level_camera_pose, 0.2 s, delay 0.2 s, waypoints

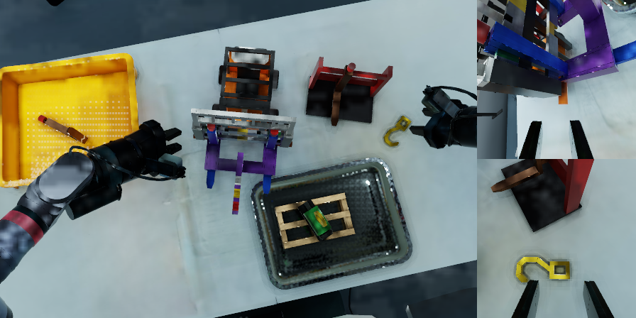R 444 925 288, -46 82 36, 61 0 79, 47. L -142 864 225, 69 55 46, -7 69 -72, 27. Camera 992, 0 98 21, 100 0 0
R611731322454582536561500579047 L464716306569555546493569428027

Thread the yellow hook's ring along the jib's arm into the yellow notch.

R611733322455582536561499579047 L465716306569556547494568427027
